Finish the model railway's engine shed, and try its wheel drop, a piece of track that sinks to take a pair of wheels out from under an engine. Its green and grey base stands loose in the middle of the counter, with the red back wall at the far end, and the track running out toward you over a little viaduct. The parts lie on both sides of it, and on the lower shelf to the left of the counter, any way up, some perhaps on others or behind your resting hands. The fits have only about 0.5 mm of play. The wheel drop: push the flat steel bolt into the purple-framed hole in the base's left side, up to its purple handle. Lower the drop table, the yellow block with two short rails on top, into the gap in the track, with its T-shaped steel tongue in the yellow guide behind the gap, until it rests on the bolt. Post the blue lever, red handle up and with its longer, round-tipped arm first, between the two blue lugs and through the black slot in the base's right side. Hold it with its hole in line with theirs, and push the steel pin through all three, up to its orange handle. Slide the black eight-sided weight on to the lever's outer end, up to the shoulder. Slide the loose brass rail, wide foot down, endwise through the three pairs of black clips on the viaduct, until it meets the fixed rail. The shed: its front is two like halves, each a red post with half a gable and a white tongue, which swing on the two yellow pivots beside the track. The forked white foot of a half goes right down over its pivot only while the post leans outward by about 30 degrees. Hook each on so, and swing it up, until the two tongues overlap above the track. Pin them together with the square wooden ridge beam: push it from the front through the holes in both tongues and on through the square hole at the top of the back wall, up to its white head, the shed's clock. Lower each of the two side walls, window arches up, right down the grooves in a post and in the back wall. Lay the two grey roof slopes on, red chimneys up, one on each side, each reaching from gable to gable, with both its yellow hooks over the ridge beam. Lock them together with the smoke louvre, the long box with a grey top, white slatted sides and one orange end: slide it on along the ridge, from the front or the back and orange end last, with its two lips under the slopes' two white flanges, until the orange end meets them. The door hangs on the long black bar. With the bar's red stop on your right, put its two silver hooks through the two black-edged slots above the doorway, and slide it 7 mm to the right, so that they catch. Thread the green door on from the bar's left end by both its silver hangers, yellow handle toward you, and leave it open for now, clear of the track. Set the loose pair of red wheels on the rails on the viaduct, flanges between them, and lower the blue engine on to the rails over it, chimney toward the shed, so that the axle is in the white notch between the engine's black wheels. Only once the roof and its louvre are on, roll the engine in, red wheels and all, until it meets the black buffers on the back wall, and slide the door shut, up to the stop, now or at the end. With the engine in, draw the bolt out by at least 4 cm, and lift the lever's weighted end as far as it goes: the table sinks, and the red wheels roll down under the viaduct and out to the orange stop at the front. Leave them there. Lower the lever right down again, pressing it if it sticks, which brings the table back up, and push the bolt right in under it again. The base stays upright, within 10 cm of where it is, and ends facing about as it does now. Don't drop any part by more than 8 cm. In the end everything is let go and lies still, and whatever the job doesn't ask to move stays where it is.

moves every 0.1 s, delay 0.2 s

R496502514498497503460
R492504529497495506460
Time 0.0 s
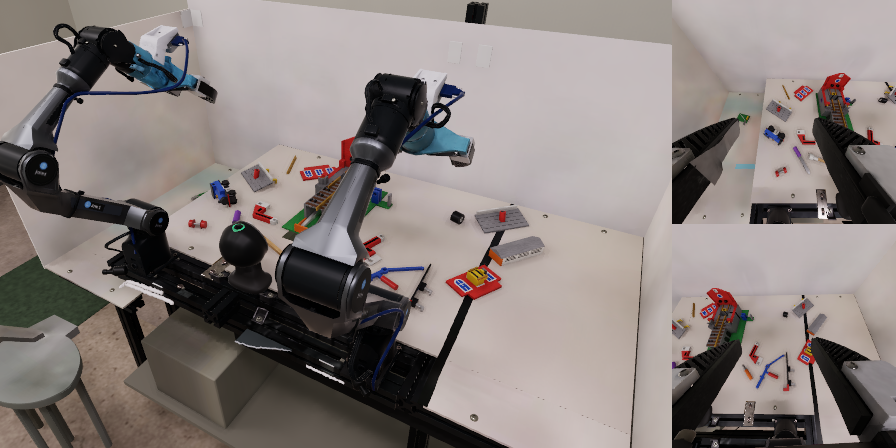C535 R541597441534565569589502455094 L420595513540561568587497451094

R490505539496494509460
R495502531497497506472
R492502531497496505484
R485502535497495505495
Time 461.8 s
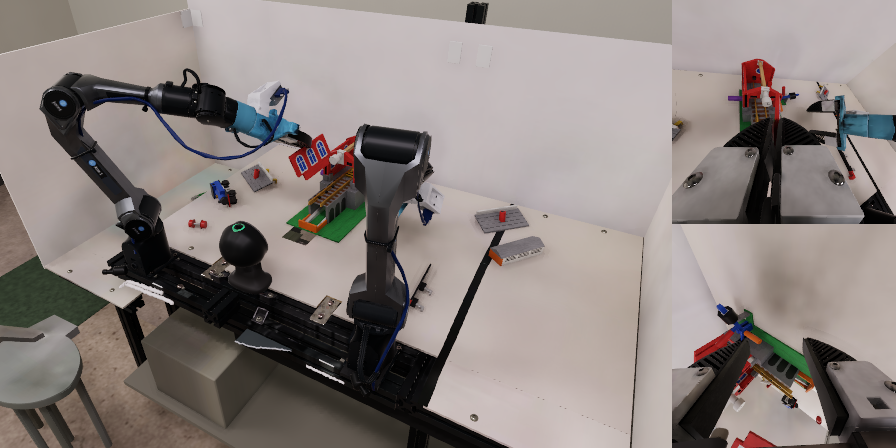C535 R531657489492578562471558424071 L484619500572552545566467432005

R539504503502492472500
R537501504502491473500
R534498506502490473500
R532495507503490473500
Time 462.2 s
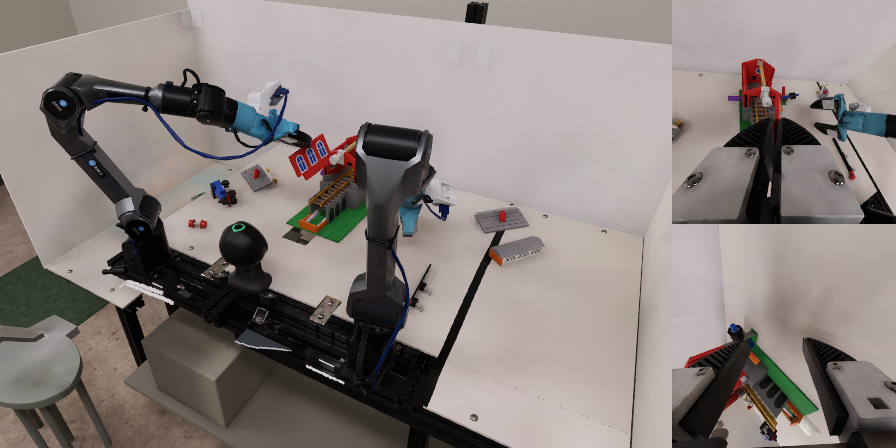C535 R544660489510577563498563423071 L484619500572552545566467432005

R528493509503489473500
R525492509503489475500
R518494507502492481500
R514494507503492483500
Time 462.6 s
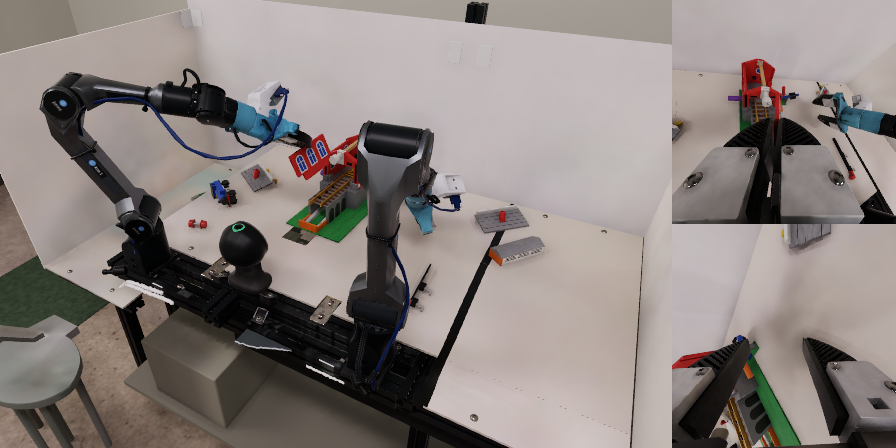C535 R553658492522571567523562425071 L484619500572552545566467432005

R512494507503492484500
R511494507503491484500
R508495505503494489500
R506494506503494490500
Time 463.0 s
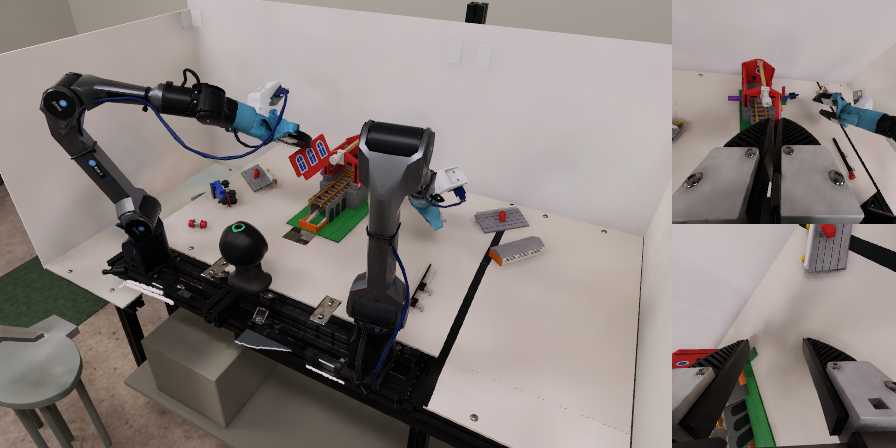C535 R556657494527566570539559429071 L484619500572552545566467432005

R505494507503494489500
R505493508503493488500
R504493508503492487500
R503494505503494491500
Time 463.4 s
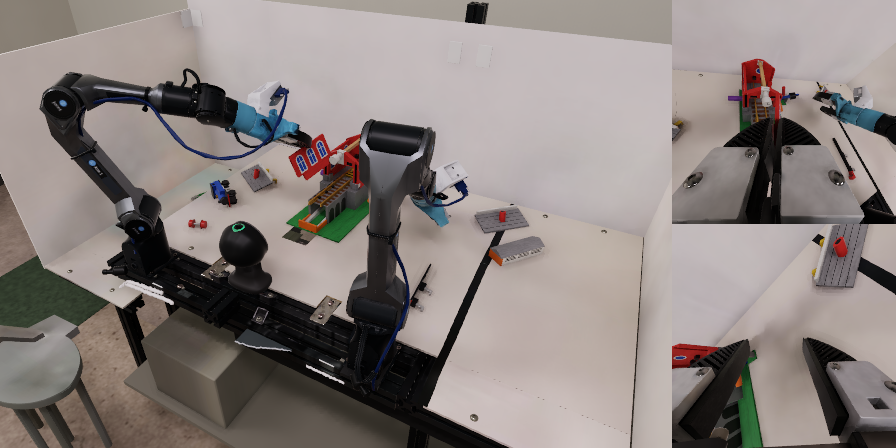C535 R558655496529562573551555434071 L484619500572552545566467432005

R503496503502496494500
R502498502502498496500
R502499501502499498500
R502499501502499498500
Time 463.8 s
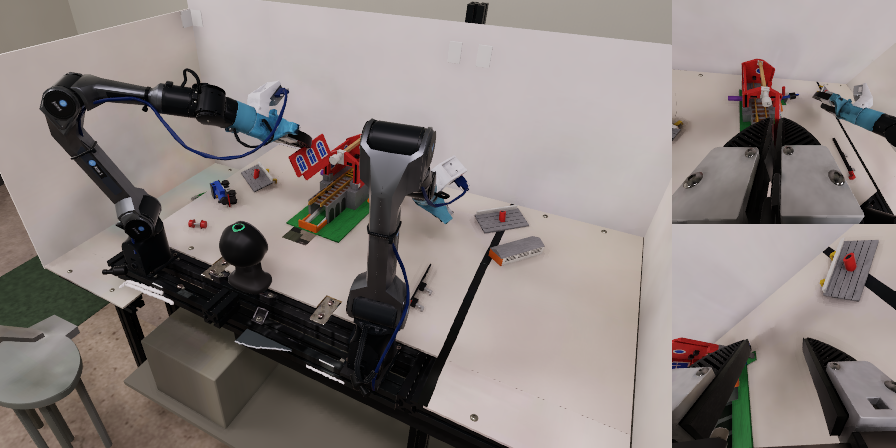C535 R559654497530559575559551437071 L484619500572553545566467432005

R502499501
R501499501
hold
hold
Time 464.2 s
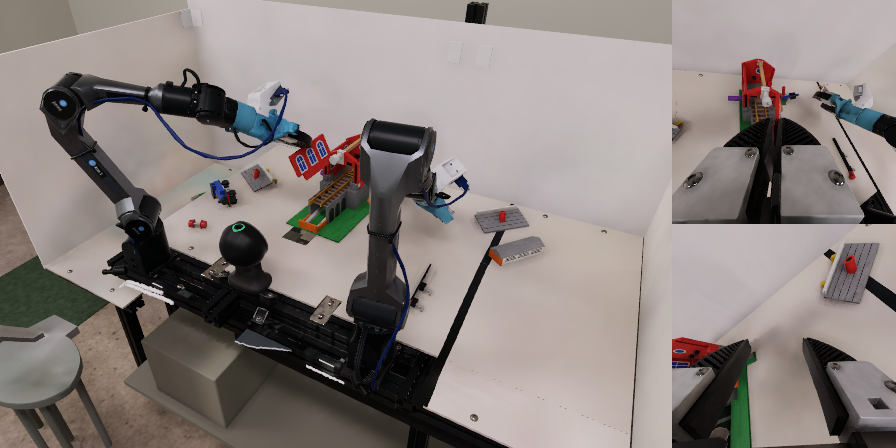C535 R559654497530557576560551438071 L484619500572553545566467432005

hold
hold
R499496505501495493500
R498491510503490487500
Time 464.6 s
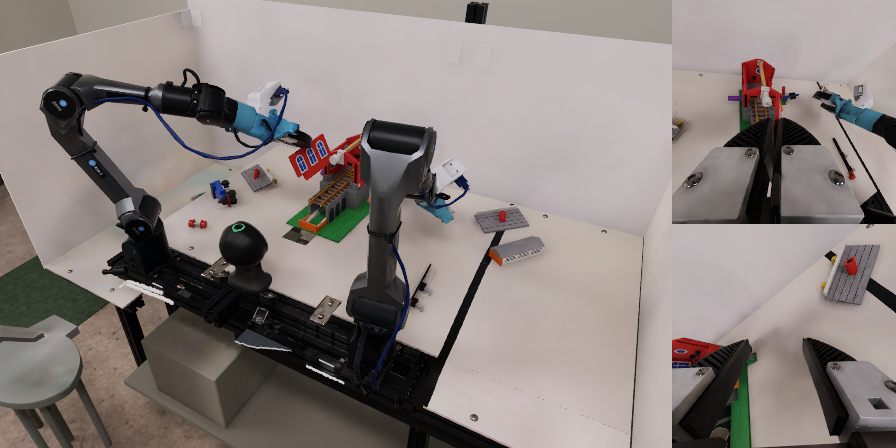C535 R559654497530557577560551439071 L484619500572553545566467432005

R495488513504485482500
R491487514504483481500
R487487514504482481500
R484488513505482482500
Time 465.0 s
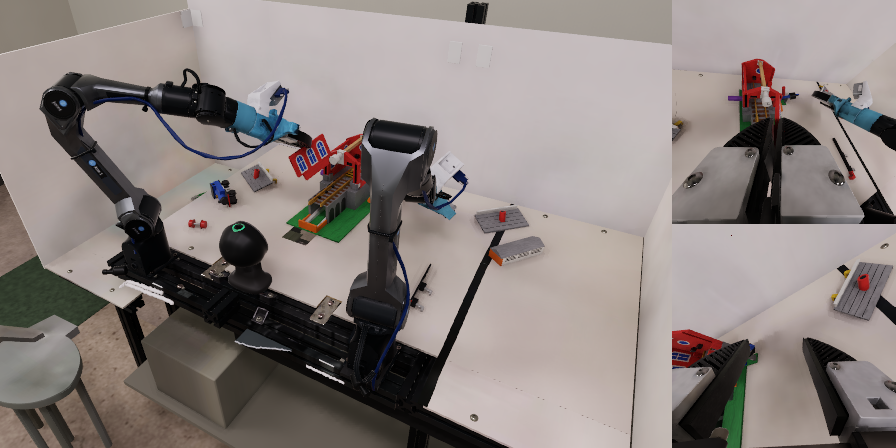C535 R558652500528550582572544447070 L484619500572553545566467432005

R481489512505481483500
R478490511505481483500
R474491509505480484500
R472491508506480485500
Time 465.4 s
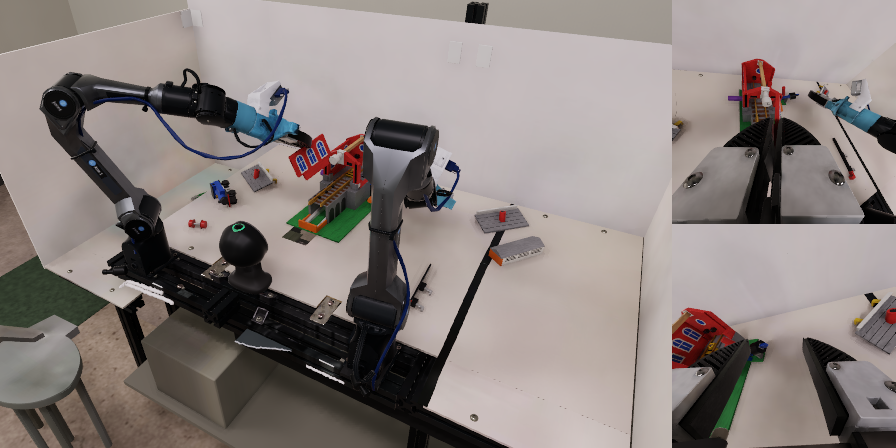C535 R553648504519541589589531467070 L484619500572553545566467432005

R469492506506479486500
R467493504506479486500
R464495500506478487500
R462496498506478488500
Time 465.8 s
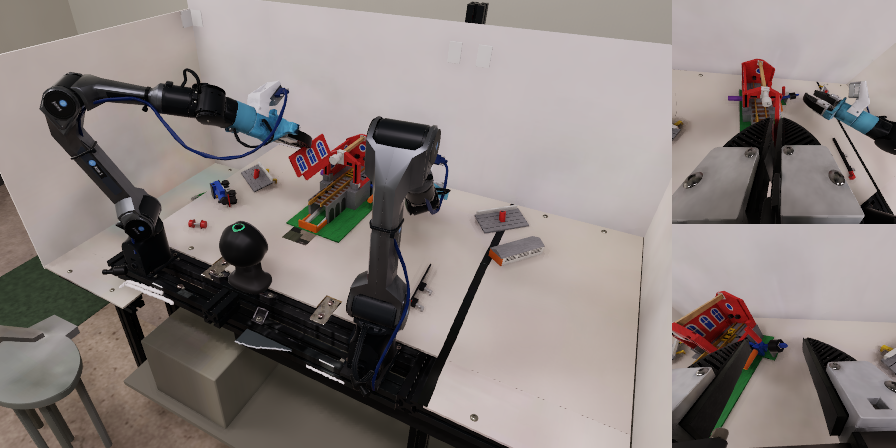C535 R544646507504533594598517490070 L484619500572553545566467432005

R460497495507478490500
R459497493507477491500
R473498494505485494500
R486498497502492496500
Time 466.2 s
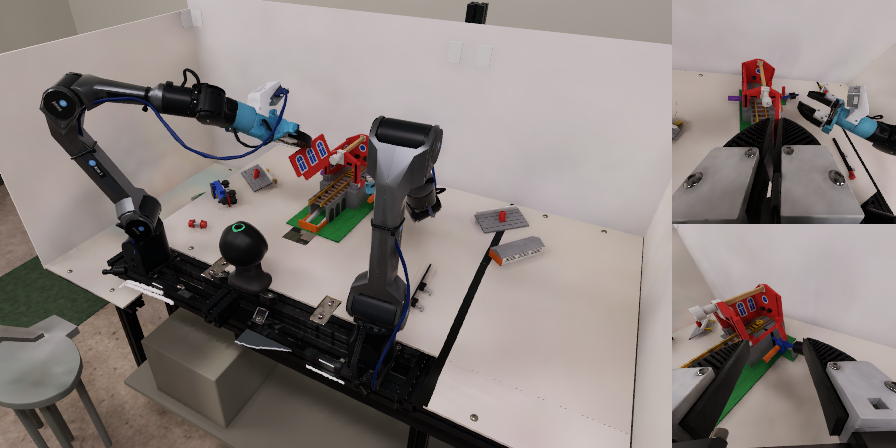C535 R533645507486528595599506513070 L484619500572553545566467432005

R497499499 L511493507502499501495
L522485514504497503495
R502498501 L527481516505497504495
R502498501 L528483519506497505495
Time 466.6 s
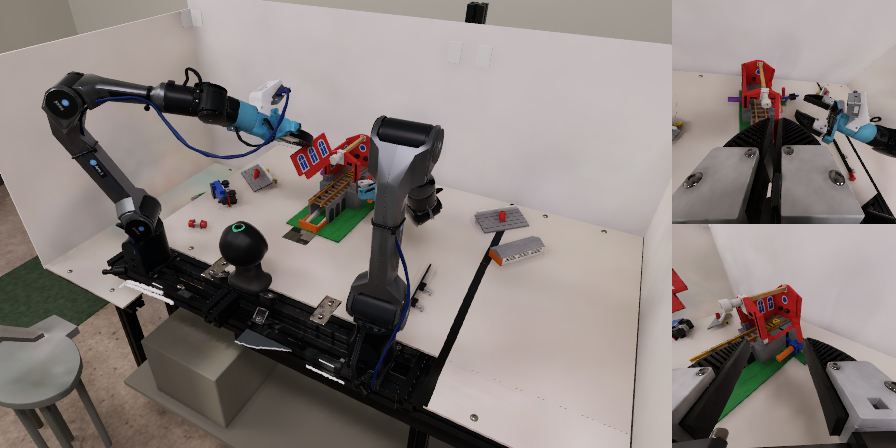C535 R526644505474526593596500527070 L486617501572553546567468433005

R502498501 L529486522506497506495
R502499501 L528489522505497507495
R501498501 L528492524505496508495
R501498501 L529495526504496509495
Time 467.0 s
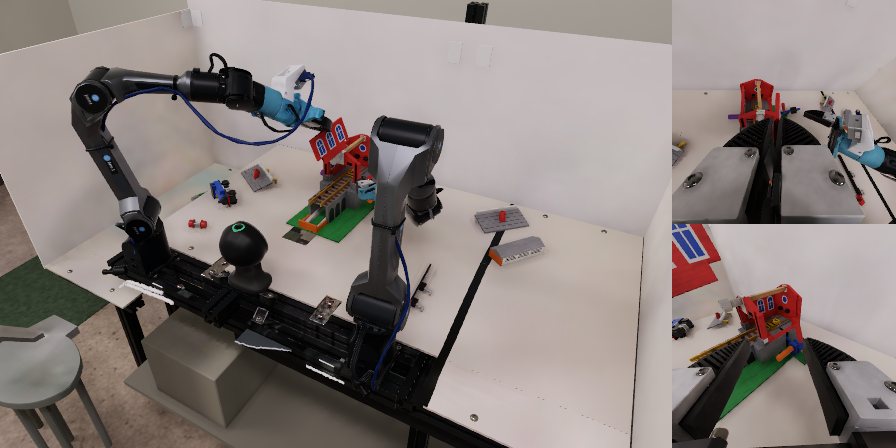C535 R526644505474526593596500527070 L495612507568552551570475433006

L527497525504496508495
L526502527503496509495
L526505528502495509495
L524507527502495509495
